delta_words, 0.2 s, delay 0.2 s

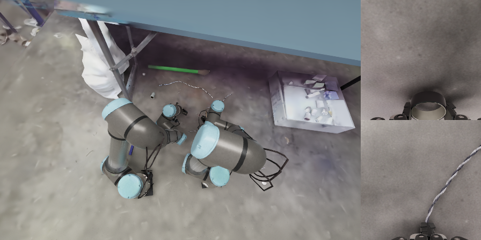R 259 1052 417, 0 100 0, -83 0 56, 2. L 64 1044 542, 30 83 46, -88 5 48, 44. Camera 1068, 5 92 40, 100 -5 0

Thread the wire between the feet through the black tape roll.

R tipaway 0 close 2 L left 6 up 16 near 10 tipnear 14 ccw 15 tipright 9 close 40
